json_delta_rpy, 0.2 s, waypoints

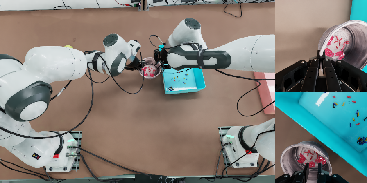R 417 -60 160, -4 30 -95, -75 -64 -17, 22. L 418 47 113, 2 -35 -94, 6 -93 35, 6. Camera -20 55 1069, 30 1 -96, -3 -100 -2

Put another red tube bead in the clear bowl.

{"right": {"position": {"x": -25.9, "y": -71.8, "z": 26.2}, "rotation": {"roll": -11.8, "pitch": -1.8, "yaw": 12.2}}, "left": {"position": {"x": 0.8, "y": -0.7, "z": -0.4}, "rotation": {"roll": 0.0, "pitch": -0.1, "yaw": -0.3}, "grip": 0.00}}
